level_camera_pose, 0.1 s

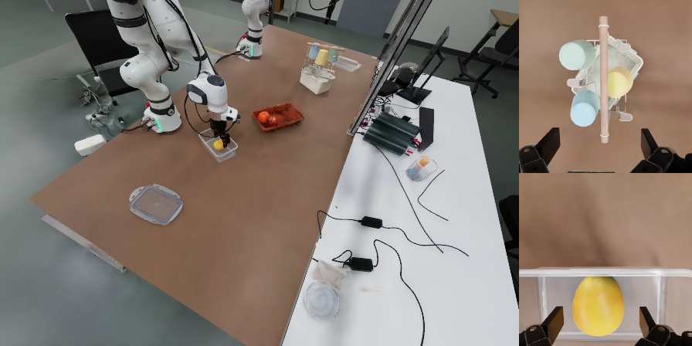R -152 816 791, -2 100 0, 63 1 -78, 84. L 451 452 1500, 0 100 0, -34 0 -94, 88. Camera 868, 6 81 59, 100 -7 0
R462704448498600500563501422084 L613613625500600500466500406088

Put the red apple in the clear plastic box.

R461687449500600500563500422088 L613613625500600501466500406088
